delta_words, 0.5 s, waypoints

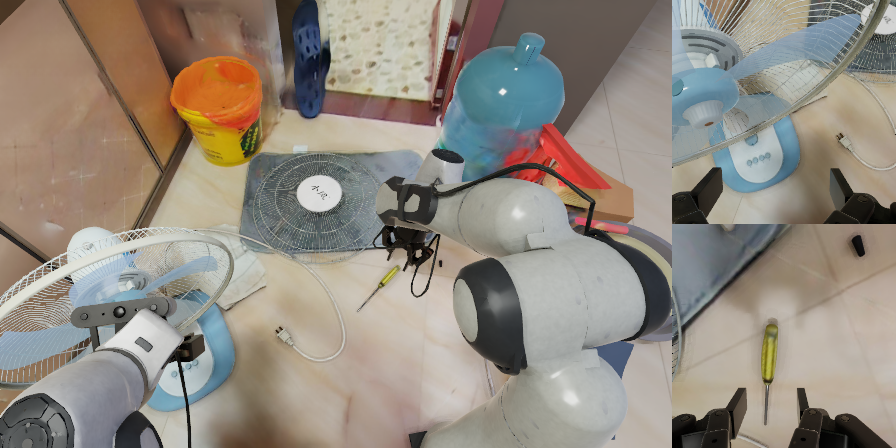R 165 979 473, -17 96 -23, 80 0 -60, 46. L -286 685 182, -9 88 47, 99 2 15, 88. Camera 1080, 0 86 52, 100 0 0

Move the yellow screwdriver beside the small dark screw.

R left 11 down 20 away 7 tipnear 1 cw 4 open 1
